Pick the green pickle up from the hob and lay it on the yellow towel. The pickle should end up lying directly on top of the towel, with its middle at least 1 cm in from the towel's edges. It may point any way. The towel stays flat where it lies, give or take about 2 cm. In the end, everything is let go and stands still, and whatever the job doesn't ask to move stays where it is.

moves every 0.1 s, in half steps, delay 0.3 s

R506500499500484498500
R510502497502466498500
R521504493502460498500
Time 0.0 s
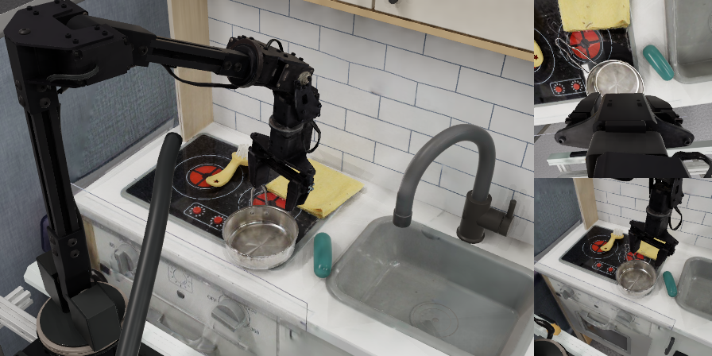C537 R503631416494600502428494569051

R531504490502460498500
R536510483500462498500
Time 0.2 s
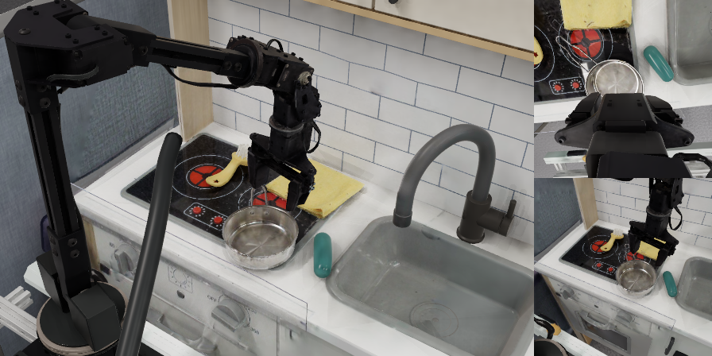C537 R503631416494600502421494561051

R537512479500464498500
R537516477500464500500
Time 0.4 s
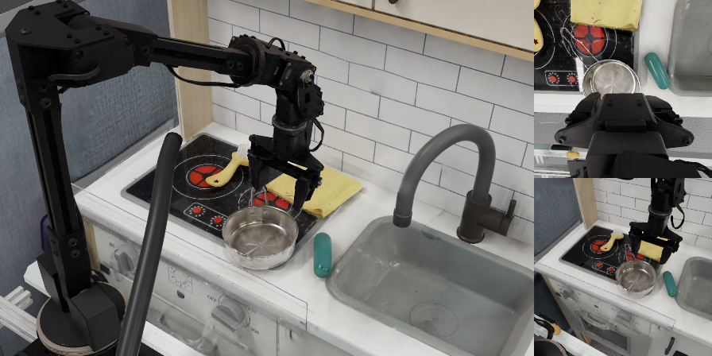C537 R506631415495600502412494547051

R539518474502464498500
R533526473502464498500
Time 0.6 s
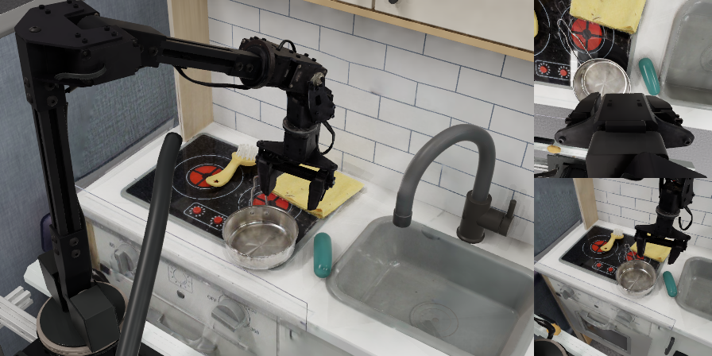C537 R509631413495600501406495534051

R527528474502466498500
R514524482500480500500
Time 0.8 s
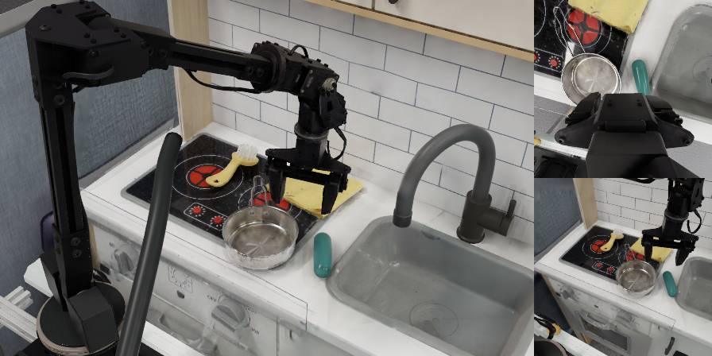C537 R513633411496600501402496521051

R508522485498482500500
R507524489500476500500
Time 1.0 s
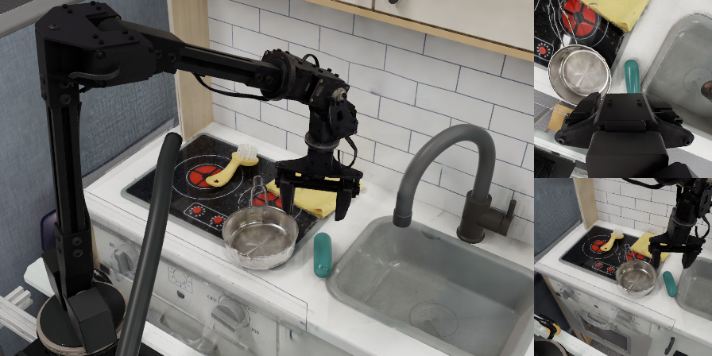C537 R516634410498600503400498507051

R503526490500480500500
R501524490500484502500
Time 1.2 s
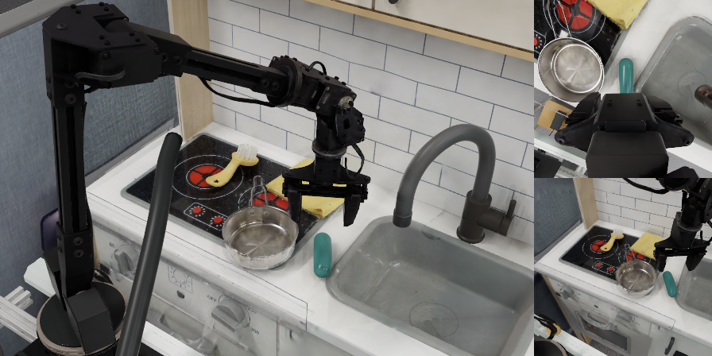C537 R518635409499600503400499502051

R499520494500484502500
R497522494500482500500
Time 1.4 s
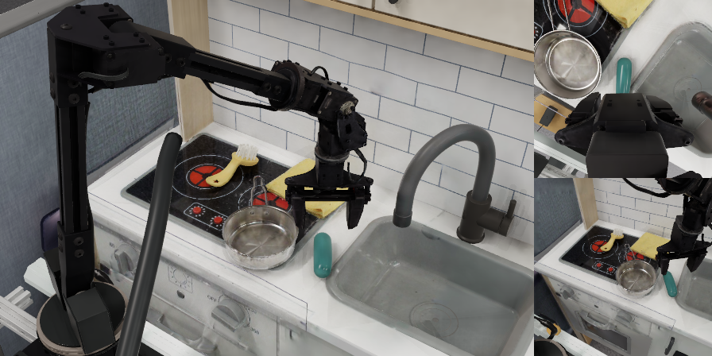C537 R518637408500600503400500494051

R497522494500480500500
R495522495498480502500
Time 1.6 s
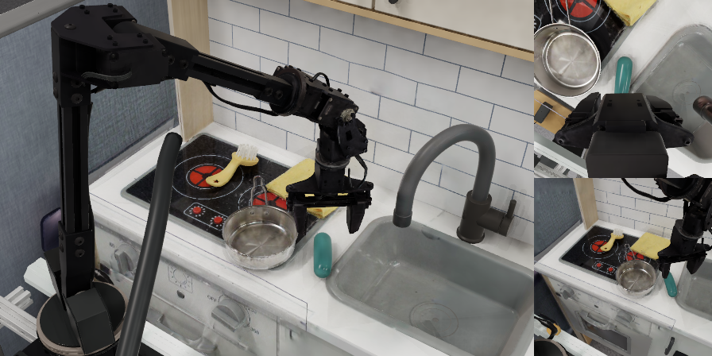C537 R519639408500600503401500489051

R497518496498488502500
R497512496
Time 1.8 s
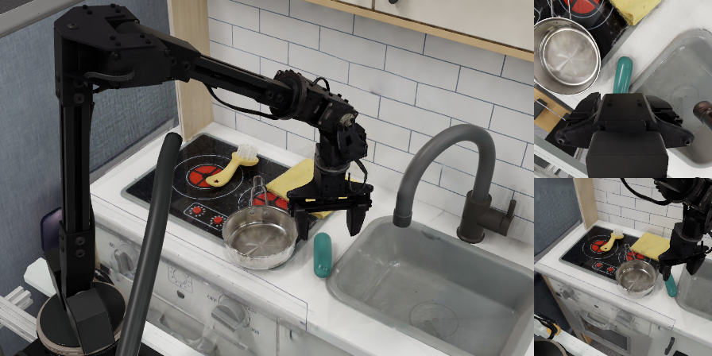C537 R519640408500600503402501482051

R495508497
R495506497
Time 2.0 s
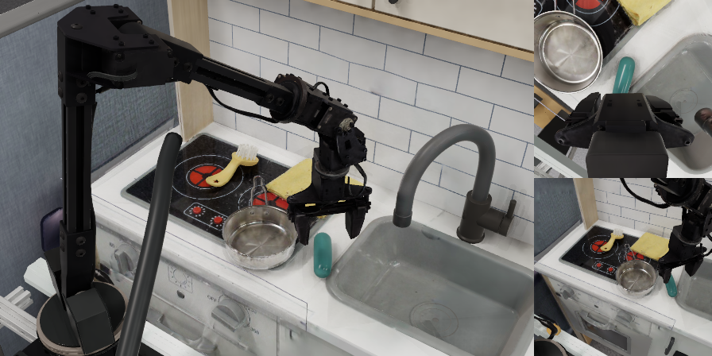C537 R519641408500600503402501478051

R497506496
R497506496
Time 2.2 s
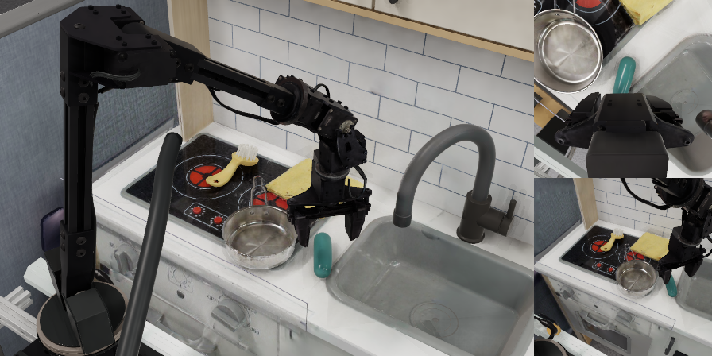C537 R519641408500600503402500478051

R498504498
R498504498
hold
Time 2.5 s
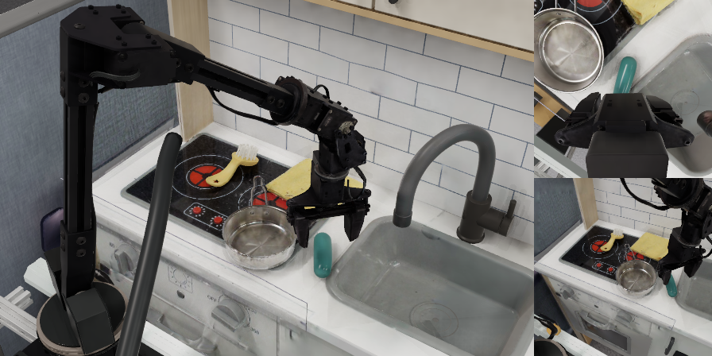C537 R518642407500600503403500477051

hold
hold
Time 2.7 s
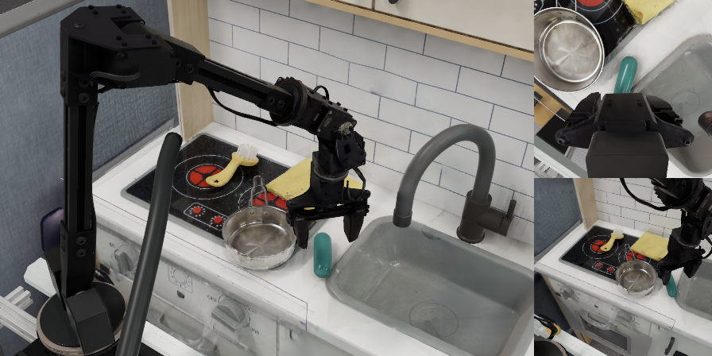C537 R518642407500600502403500477051

hold
R503518495
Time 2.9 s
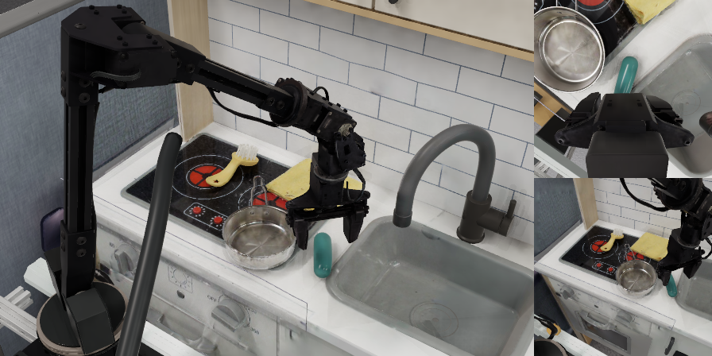C537 R518642407499600502403500477051

R505536493
R501542492
R499540494
R498530498
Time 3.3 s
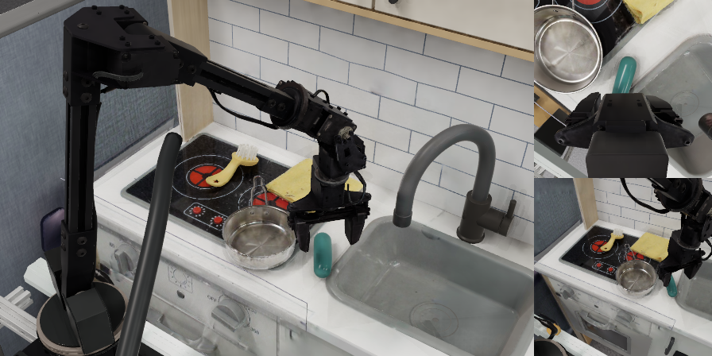C537 R519645407500600503403501476051

R498524500
R498518500
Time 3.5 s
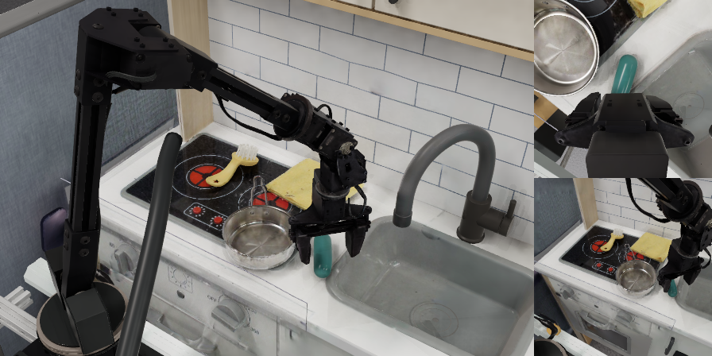C537 R519649406500600503403501476051

R498514500
R498508500500500500466
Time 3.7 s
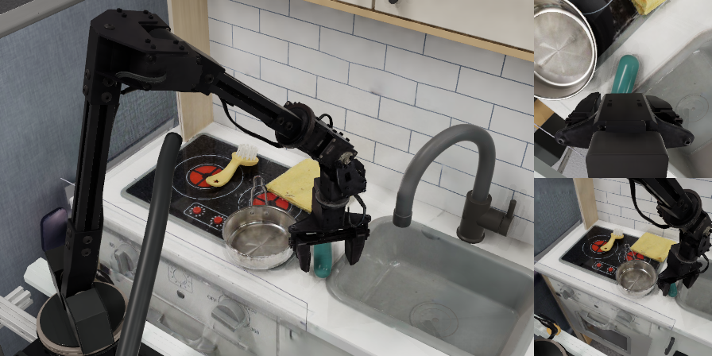C537 R519651406500600502403501476051

R498504500500500500466
R498502500500500500479
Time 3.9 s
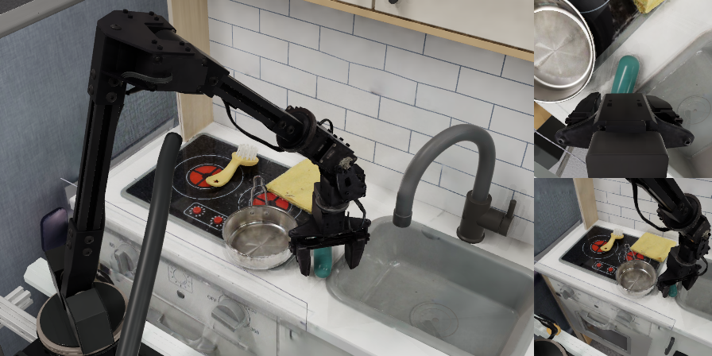C537 R519653406500600502403500476051

R498500500500500502495
hold
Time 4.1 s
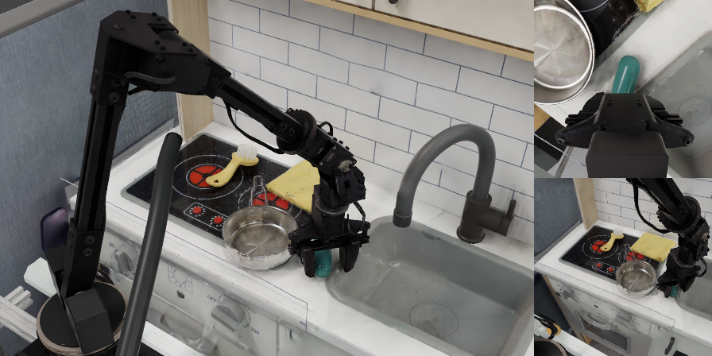C537 R519653406500600503403501476022

hold
R498474502500500500506
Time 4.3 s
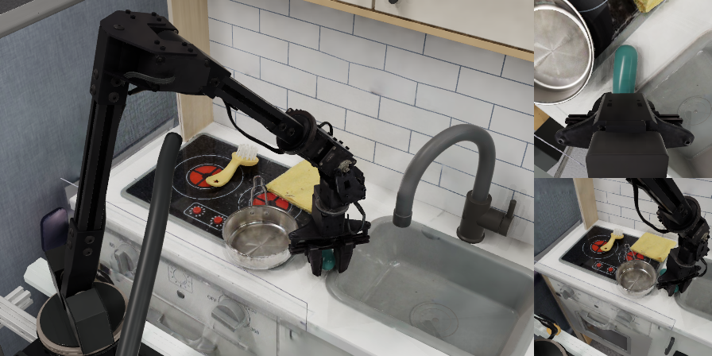C537 R519653406500600503403501476021

R499448504
R502426526
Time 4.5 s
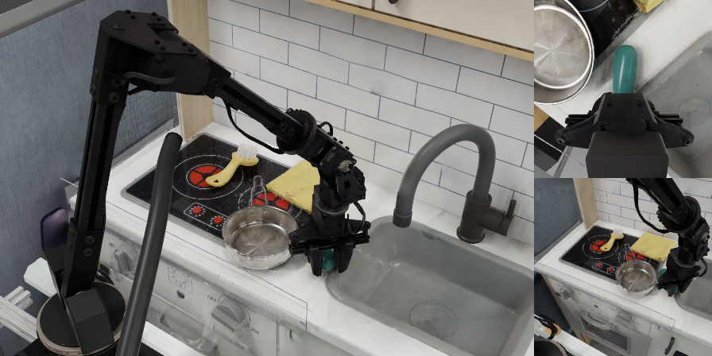C537 R519653406500600503403501476021

R504412546
R505440538503500494500
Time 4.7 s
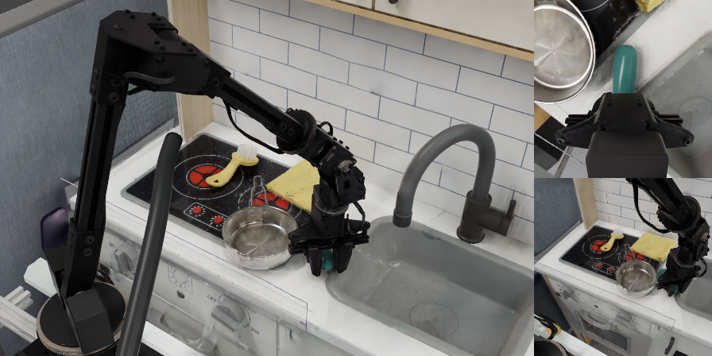C537 R518651405497600501403498476021

R501472522503496495500
R499490508
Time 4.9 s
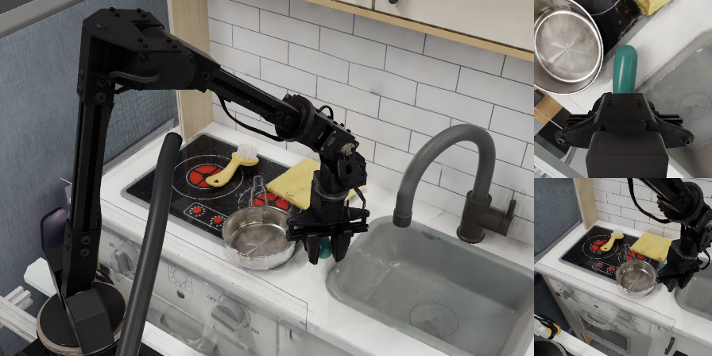C537 R519644408497600501403498478021

R501490506
R501490506
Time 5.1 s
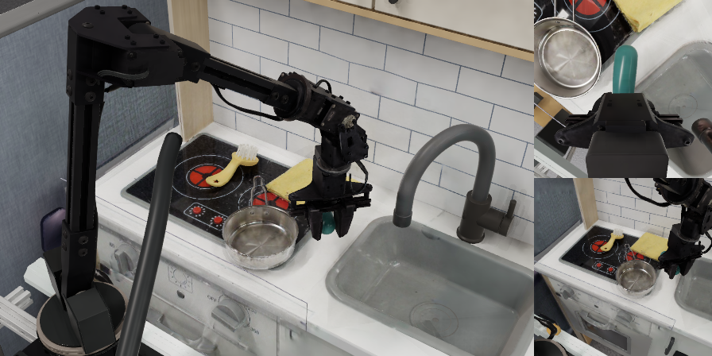C537 R519641410499600502403499477021

R501490506
R501492506
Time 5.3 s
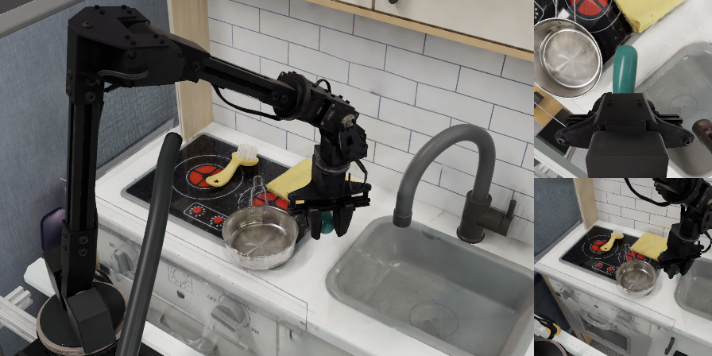C537 R519641410499600502403499477021

R501494504
R500498502
hold
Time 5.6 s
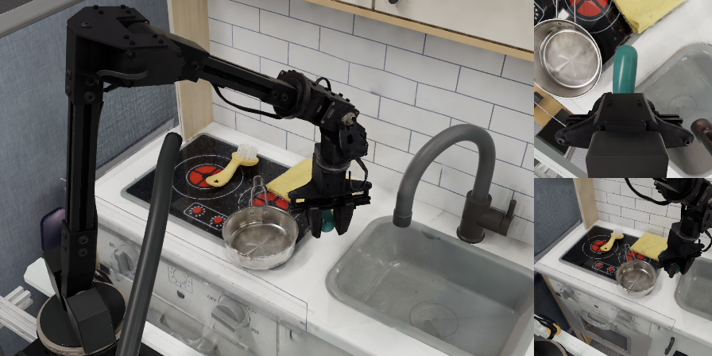C537 R519641410499600502403500476021

hold
hold
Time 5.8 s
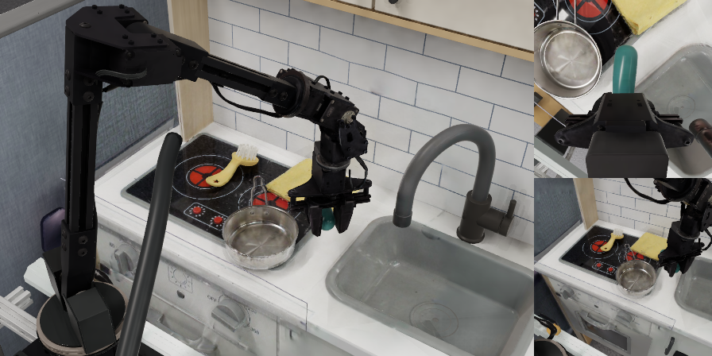C537 R519640411499600502403500476021

R501496520
R499492538
R496494561
R494500574
R493506568
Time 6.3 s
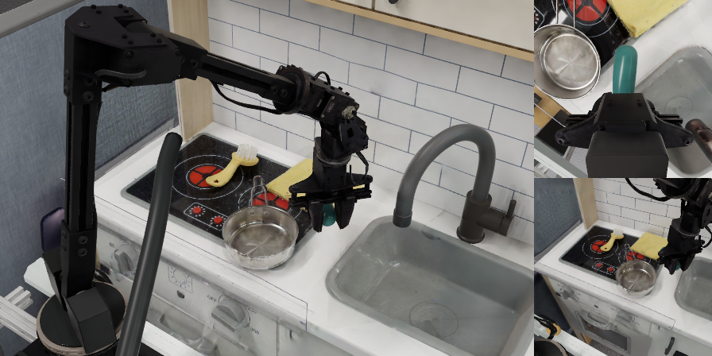C537 R520638414501600504403502477021

R491516568
R494524570
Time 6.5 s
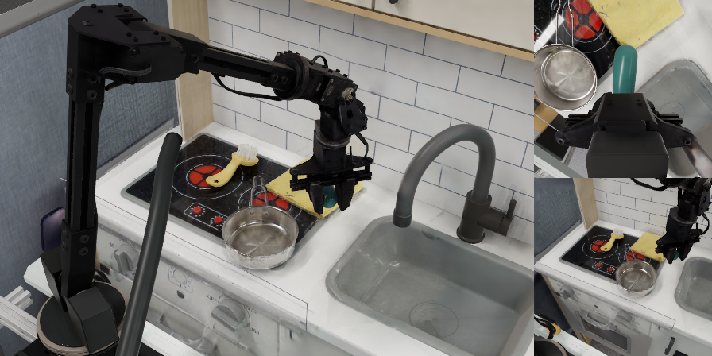C537 R520636421501600504403502477021

R493528564
R491548552
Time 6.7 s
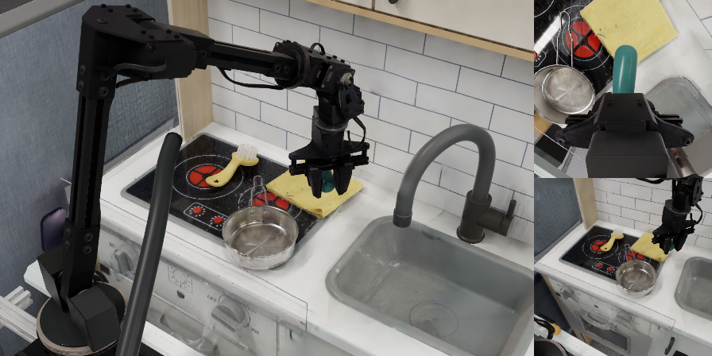C537 R520636427502600505403503477021

R492566544
R493554525
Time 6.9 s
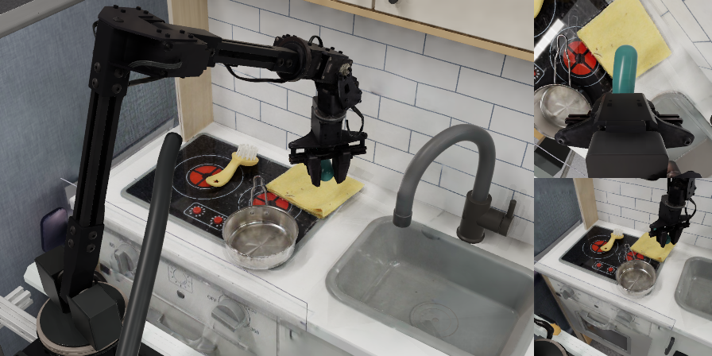C537 R520638434501600505403502477021

R495544511
R501540506
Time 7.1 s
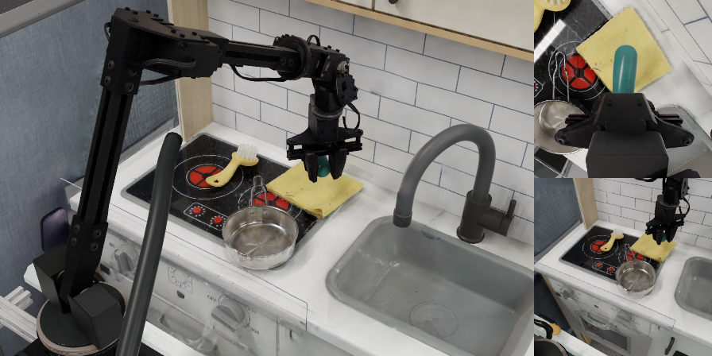C537 R519642438499600503403500476021

R502534502
R498528498
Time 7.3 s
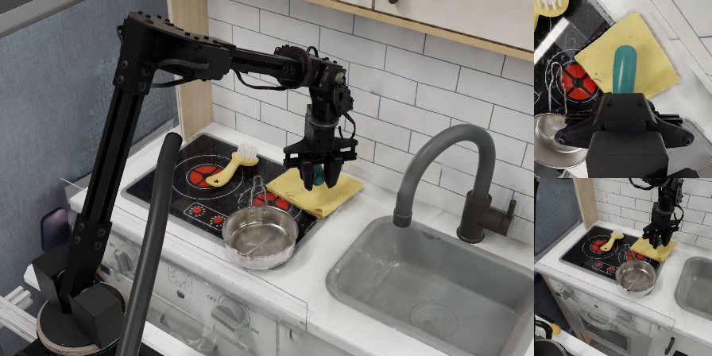C537 R518646439499600503403499475021

R498518498498502500516
R498514498498502500516
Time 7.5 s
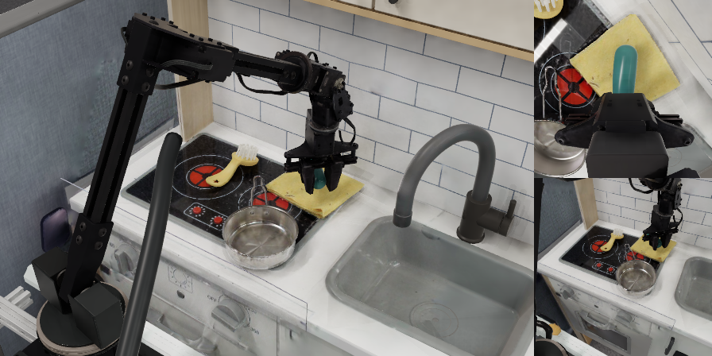C537 R518649440499600503403500476021

R500512498498500500510
R500512498
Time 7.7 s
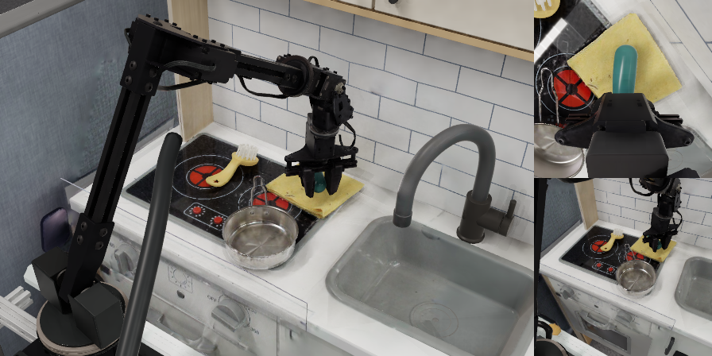C537 R518649440499600503403500476026

R500510498
R500512498
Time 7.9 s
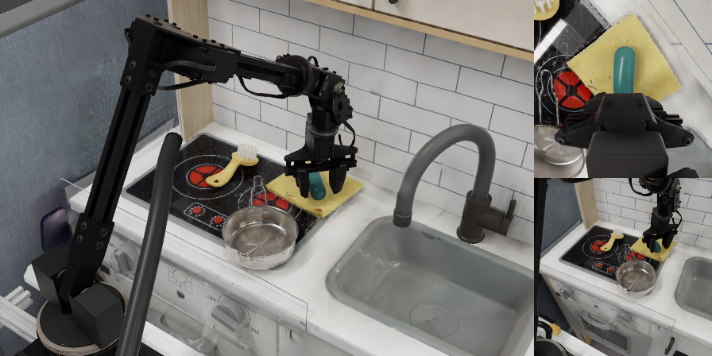C537 R518649440499600503403500476036

R500508498
R500488498500500500515
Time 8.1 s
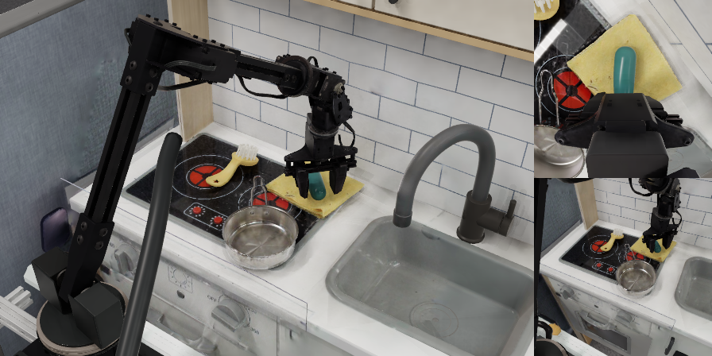C537 R518649440499600503403500476036

R500466500500500500515
R497436496500500500508
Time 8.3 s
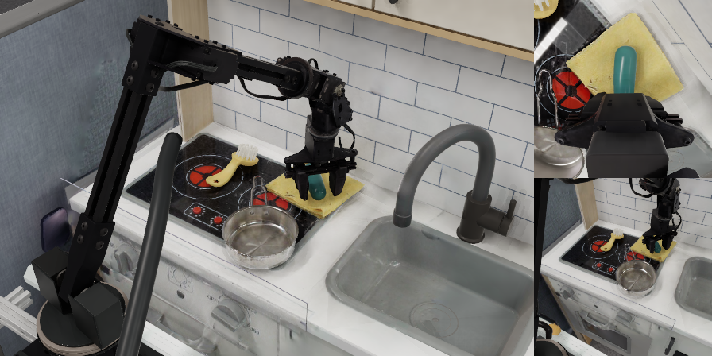C537 R518650440499600502403499476036

R497410492
R497406490
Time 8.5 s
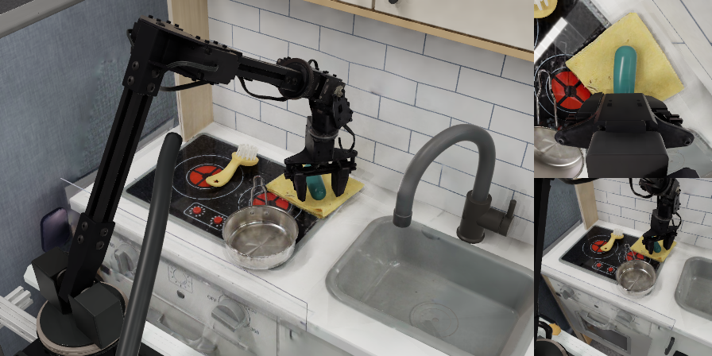C537 R518650440498600502403499476049

R494418487503500495500
R496450488
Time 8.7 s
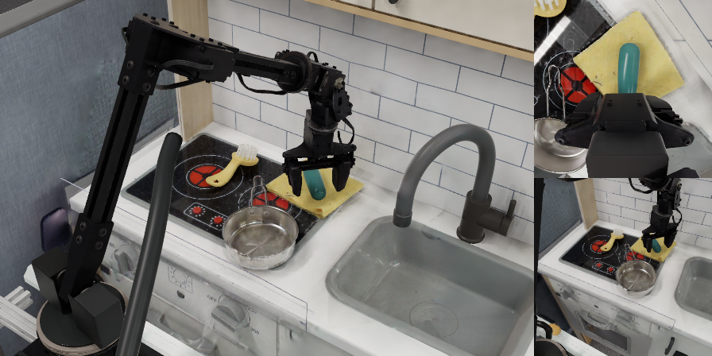C537 R517643439497600501403498476050

R501476494
R501492496
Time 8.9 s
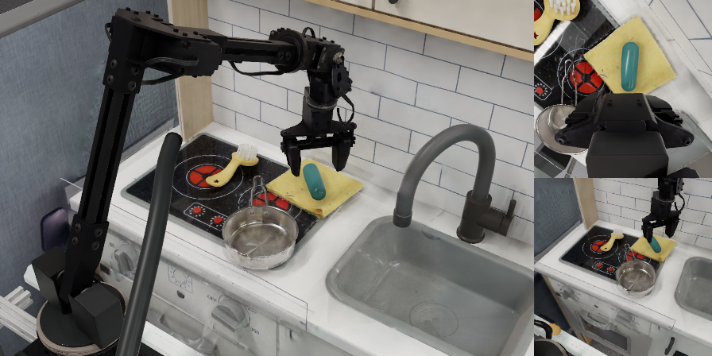C537 R516635438498600501403499476050

R501492496
R501492496
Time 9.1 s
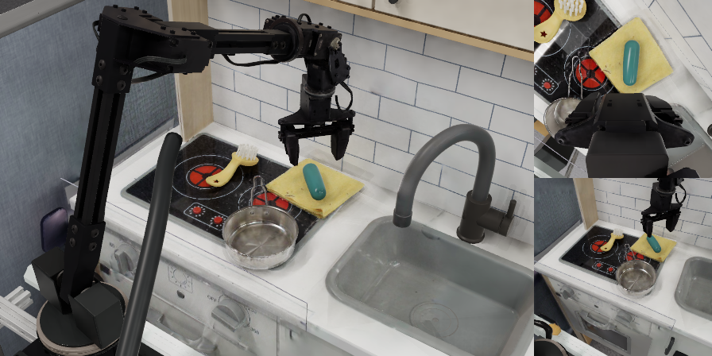C537 R516633438499600502403500475050

R501494496
R502494498
R502496500
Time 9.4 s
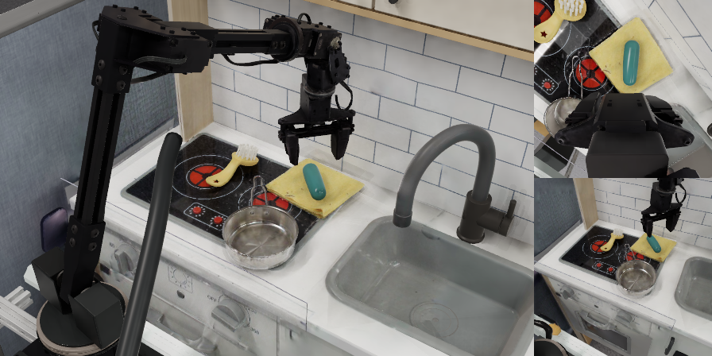C537 R516633438499600502403499475050

hold
hold
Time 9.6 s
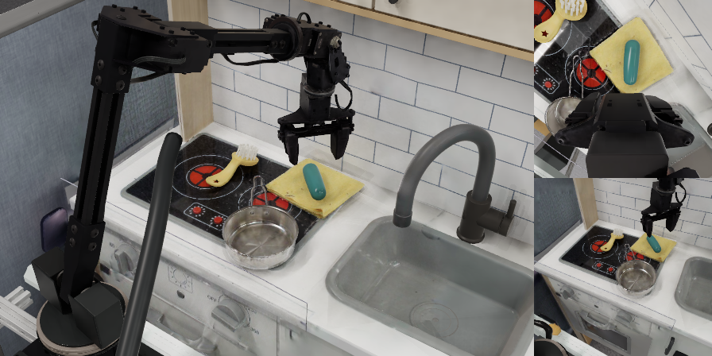C537 R516633438499600502403500475050

hold
hold
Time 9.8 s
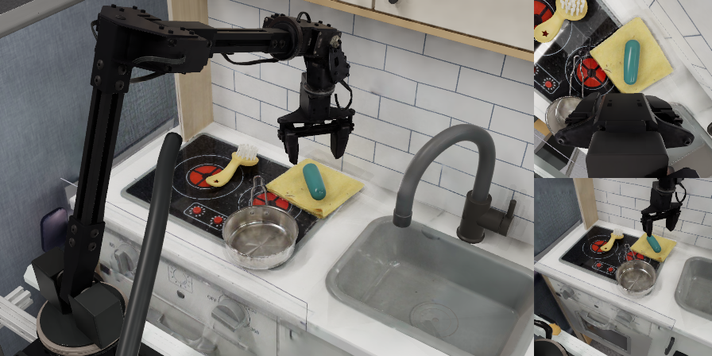C537 R516632438499600502403500475050

hold
hold
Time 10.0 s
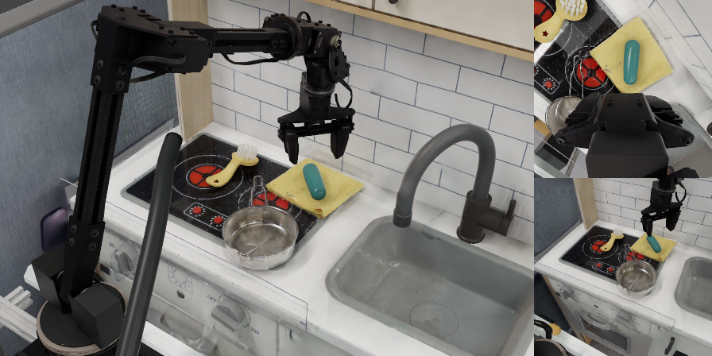C537 R516632438499600502403500475050

hold
hold
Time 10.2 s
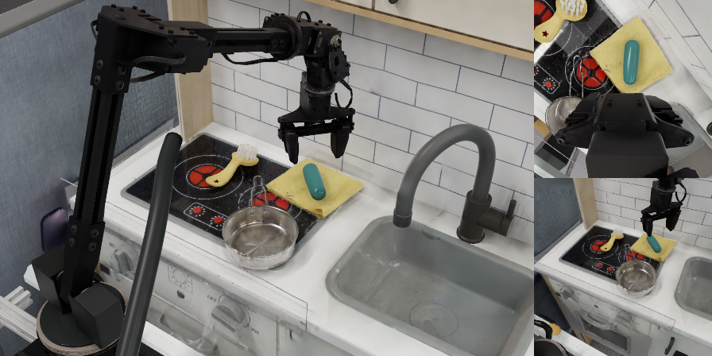C537 R516632438499600502403500475050

hold
hold
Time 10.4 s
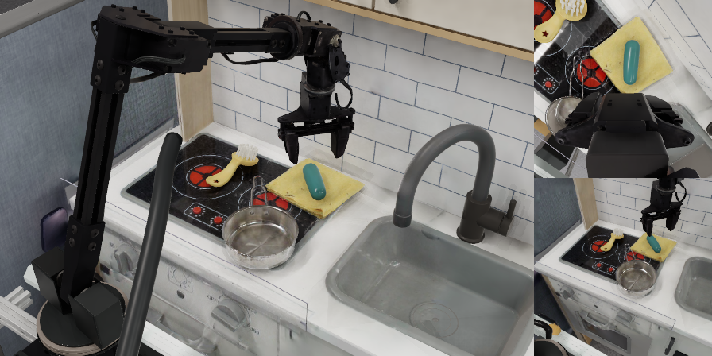C537 R516632438499600502403500475050

hold
hold
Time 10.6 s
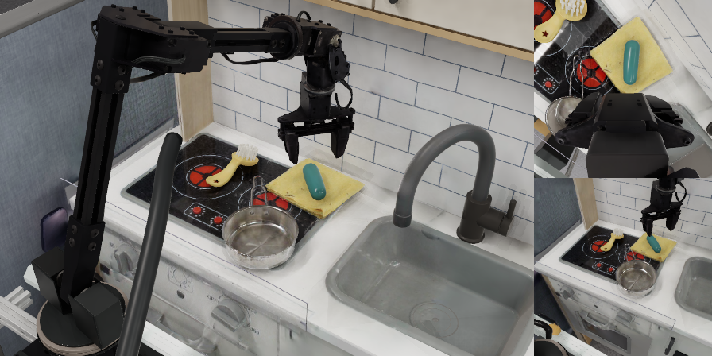C537 R516632438499600502403500475050

hold
hold
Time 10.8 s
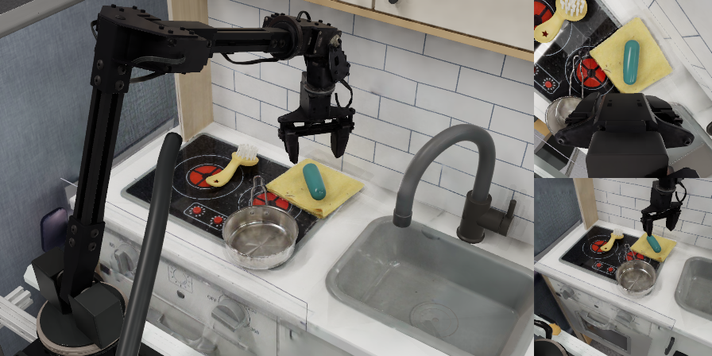C537 R516632438499600502403500475050

done
